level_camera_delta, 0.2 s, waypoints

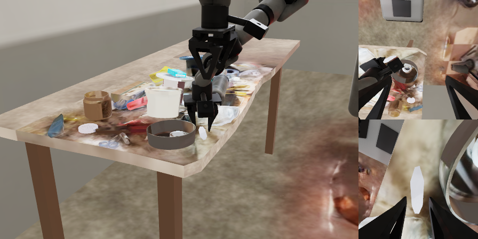R 60 419 956, 1 100 1, -100 1 -4, 37. L 73 201 779, 0 100 0, -39 0 -92, 89. Camera 434, 0 38 92, 100 1 0

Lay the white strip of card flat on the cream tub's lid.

R500504500500500501501 L502501500500500500500
